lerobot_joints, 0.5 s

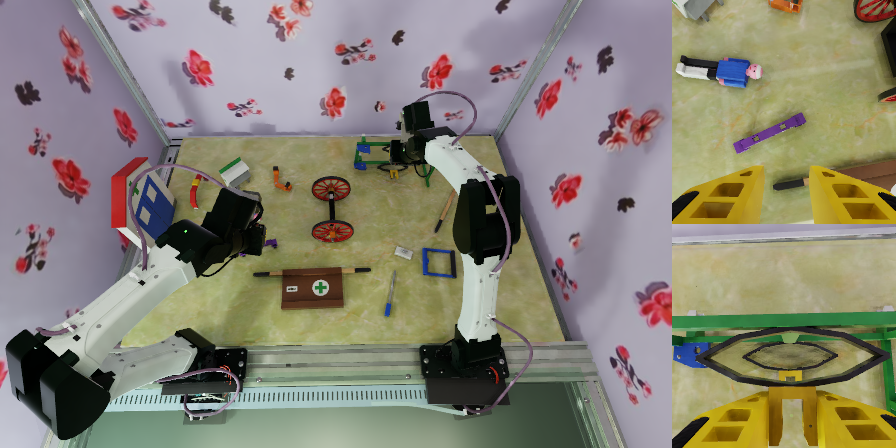R joints 12 126 105 -35 2 9, 550 -204 112, 56 8 -82, 5 -100 -6, 24. L joints -33 65 53 -45 -14 -18, 266 189 174, 57 -7 -82, -15 -99 -2, 26. Camera -106 -5 847, 50 -1 -86, -1 -100 0
{"right_j1.pos": 12.3, "right_j2.pos": 125.5, "right_j3.pos": 105.5, "right_j4.pos": -35.4, "right_j5.pos": 1.5, "right_j6.pos": 8.7, "right_grip.pos": 26, "left_j1.pos": -32.9, "left_j2.pos": 64.7, "left_j3.pos": 52.9, "left_j4.pos": -45.2, "left_j5.pos": -14.1, "left_j6.pos": -18.1, "left_grip.pos": 27}

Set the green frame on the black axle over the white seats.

{"right_j1.pos": 14.7, "right_j2.pos": 105.7, "right_j3.pos": 81.1, "right_j4.pos": -7.2, "right_j5.pos": -28.6, "right_j6.pos": -9.9, "right_grip.pos": 1, "left_j1.pos": -32.9, "left_j2.pos": 64.7, "left_j3.pos": 52.9, "left_j4.pos": -45.2, "left_j5.pos": -14.1, "left_j6.pos": -18.1, "left_grip.pos": 28}
